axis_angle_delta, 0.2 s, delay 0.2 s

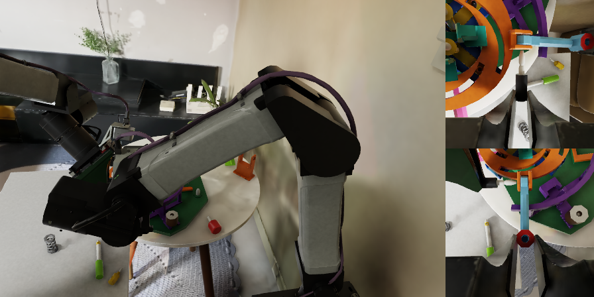R 199 13 85, 86 -4 -51, -6 -100 -1, 20. L 290 72 72, -32 -64 -70, -93 6 37, 13. Camera -269 -20 560, 80 -24 -55, -21 -97 11

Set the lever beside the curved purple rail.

right position: 0.0 0.0 0.0; rotation: -0.31 -0.01 -0.95 0.1; gripper: 0.0
left position: -0.2 -0.7 -0.1; rotation: 0.40 0.89 0.23 0.3; gripper: 0.0
